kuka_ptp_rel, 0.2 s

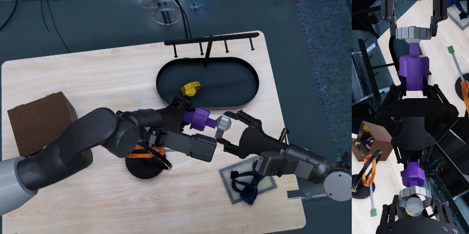R joints -39 72 5 -125 16 -16 10, 352 -144 252, 60 77 -22, 72 -40 57, 56. L joints -63 33 69 -115 7 36 -59, 392 -64 255, 30 -56 -77, -72 40 -57, 26. Camera 120 -1 1121, 30 -4 -95, -13 -99 0

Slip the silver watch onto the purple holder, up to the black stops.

R: PTP_REL {A1 8.08, A2 -0.01, A3 -6.84, A4 -0.40, A5 -0.35, A6 3.18, A7 0.38}
R: GRIP(15.2)
L: GRIP(0.0)
